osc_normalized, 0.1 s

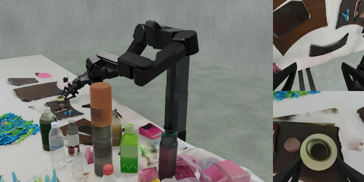R 605 -474 49, 81 0 -59, 1 -100 0, 62. L 580 -14 247, -13 -37 -92, 3 -93 36, 85. Base. Camera 1202 1429 800, -50 -80 -34, -85 53 0

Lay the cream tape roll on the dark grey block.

[-0.003, -0.018, -0.015, 0.001, 0.007, -0.010, -0.03, 0.000, 0.000, 0.000, 0.000, 0.000, 0.000, -0.71, 0.000, 0.000, 0.000]
